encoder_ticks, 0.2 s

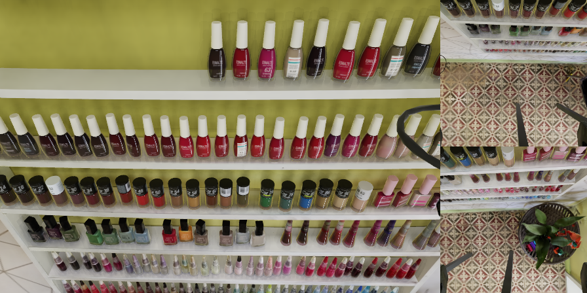R joints -14 77 98 -84 -6 -11, 273 -297 254, 47 0 -88, -2 -100 -1, 98. L joints 14 77 99 -85 5 11, 271 302 258, 47 3 -88, 3 -100 -1, 98. Camera 66 -16 503, 77 3 -63, 2 -100 -1
1892,2924,3164,1092,1977,1924,98,2207,2923,3176,1082,2107,2176,98

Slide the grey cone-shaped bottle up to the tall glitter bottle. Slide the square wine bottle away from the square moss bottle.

1874,2905,3108,1146,1963,1909,59,2220,2901,3118,1138,2122,2186,58
